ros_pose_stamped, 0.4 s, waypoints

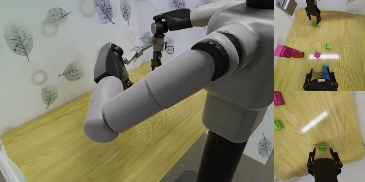R 532 -238 44, 0 1 -100, 92 -40 0, 58. L 436 56 73, 12 -42 -90, -97 -22 -3, 58. Camera -182 620 632, 60 -59 -54, -70 -71 0
right_pose: {position: {x: 0.5318, y: -0.2378, z: 0.0436}, orientation: {x: -0.836, y: -0.549, z: -0.003, w: 0.001}}
right_gripper: {position: 0.0578}
left_pose: {position: {x: 0.4357, y: 0.0557, z: 0.0725}, orientation: {x: 0.759, y: -0.610, z: 0.186, w: 0.129}}
left_gripper: {position: 0.0578}

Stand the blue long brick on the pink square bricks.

right_pose: {position: {x: 0.5314, y: -0.2380, z: 0.0436}, orientation: {x: -0.838, y: -0.546, z: -0.005, w: -0.006}}
right_gripper: {position: 0.0576}
left_pose: {position: {x: 0.4035, y: 0.0620, z: 0.0467}, orientation: {x: 0.741, y: -0.648, z: 0.130, w: 0.114}}
left_gripper: {position: 0.0582}
